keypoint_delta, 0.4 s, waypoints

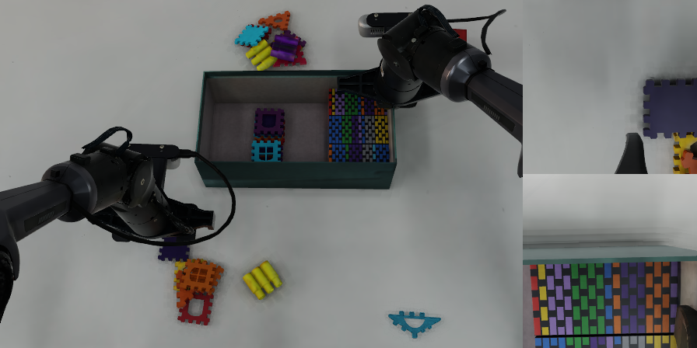R 130 779 457, 1 97 24, 100 0 -5, 2. L -205 791 259, -1 100 1, 100 1 -7, 60. Camera 856, -8 91 40, 100 8 0

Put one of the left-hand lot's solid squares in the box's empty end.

R500500500505500499496500500 L501553504505499485496501487
